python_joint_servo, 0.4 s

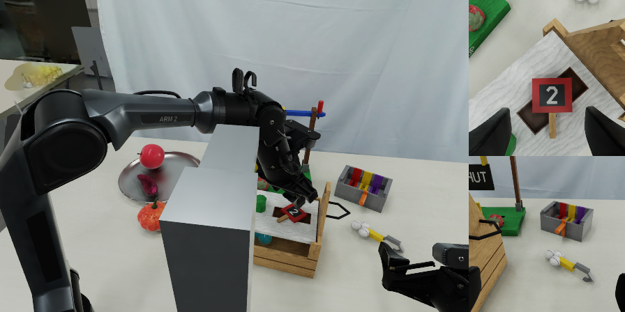R joints -19 1 1 4 20 1, 176 -249 177, 95 15 -27, 13 -99 -7, 100. L joints -53 101 -82 1 52 -5, 288 -40 173, 29 -28 -92, -70 -71 0, 57. Camera -176 -22 566, 81 17 -56, 20 -98 0
right.servo_j([-0.338, 0.012, 0.014, 0.064, 0.350, 0.019])
right.gripper.move(0.100)
left.servo_j([-0.928, 1.768, -1.428, 0.020, 0.916, -0.081])
left.gripper.move(0.057)

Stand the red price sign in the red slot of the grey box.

left.servo_j([-0.935, 1.805, -1.435, 0.023, 0.871, -0.086])
left.gripper.move(0.056)
